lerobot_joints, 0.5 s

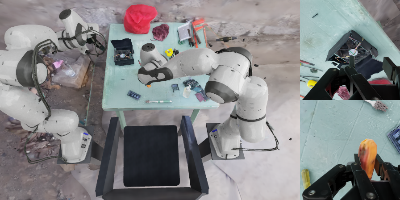R joints 82 25 -29 -117 20 138 17, 348 11 99, -1 3 -100, -38 92 3, 30. L joints -3 -2 -10 -134 -21 148 46, 551 320 232, 24 -24 -94, 70 72 -1, 55. Camera -287 9 1135, 44 -1 -90, -2 -100 0
{"right_j1.pos": 81.9, "right_j2.pos": 25.3, "right_j3.pos": -28.8, "right_j4.pos": -116.9, "right_j5.pos": 19.9, "right_j6.pos": 138.2, "right_j7.pos": 16.8, "right_grip.pos": 34, "left_j1.pos": -3.0, "left_j2.pos": -1.6, "left_j3.pos": -10.5, "left_j4.pos": -133.9, "left_j5.pos": -20.5, "left_j6.pos": 147.8, "left_j7.pos": 45.6, "left_grip.pos": 62}

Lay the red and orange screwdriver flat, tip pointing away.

{"right_j1.pos": 82.3, "right_j2.pos": 39.1, "right_j3.pos": -28.9, "right_j4.pos": -98.9, "right_j5.pos": 24.1, "right_j6.pos": 131.6, "right_j7.pos": 39.7, "right_grip.pos": 0, "left_j1.pos": -3.0, "left_j2.pos": -1.6, "left_j3.pos": -10.5, "left_j4.pos": -133.9, "left_j5.pos": -20.5, "left_j6.pos": 147.8, "left_j7.pos": 45.6, "left_grip.pos": 61}
